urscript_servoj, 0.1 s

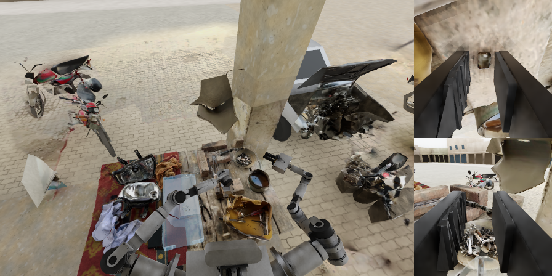R joints 136 -82 -5 -47 51 92 -99, 645 -408 195, 67 74 -5, 75 -67 0, 22. L joints -11 109 19 -25 -122 53 -146, 475 -133 80, 19 -33 -93, 97 -5 22, 20. Camera -122 73 1206, 70 -4 -72, -7 -100 -1
servoj([2.3701, -1.4251, -0.0934, -0.8182, 0.8917, 1.6087, -1.7283]) # right
rq_move(177) # right
servoj([-0.1863, 1.9039, 0.3318, -0.4332, -2.1352, 0.9247, -2.5486]) # left
rq_move(183) # left

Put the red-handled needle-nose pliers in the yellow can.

servoj([2.3684, -1.4177, -0.0906, -0.8010, 0.8898, 1.6076, -1.7374]) # right
rq_move(175) # right
servoj([-0.2178, 1.8629, 0.3337, -0.5193, -2.1230, 0.9108, -2.5966]) # left
